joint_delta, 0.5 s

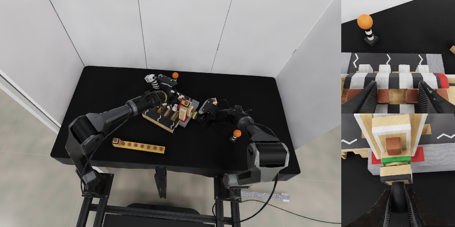R joints 2 86 -42 56 40 -97, 301 -174 87, 33 56 -76, 85 -53 -1, 17. L joints -48 103 -82 28 31 -37, 380 -27 167, 62 -35 -71, -48 -88 2, 45. Camera -158 -24 922, 50 0 -87, 3 -100 2

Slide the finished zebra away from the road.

R532456524477491551483 L500503498496502508455
